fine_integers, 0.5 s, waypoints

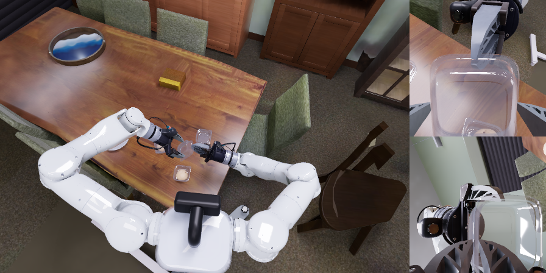R 406 60 237, 15 96 25, -23 28 -93, 3. L 397 112 229, -1 -71 -70, -97 -17 18, 77. Camera -101 -21 1208, 51 3 -86, 8 -100 1
40609,5970,23745,-12932,2776,971,325,39730,11190,22897,19271,-14969,6199,7708

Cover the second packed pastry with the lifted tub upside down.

40578,5391,23576,-12941,2774,963,2594,39746,11197,22854,19260,-14984,6189,7010
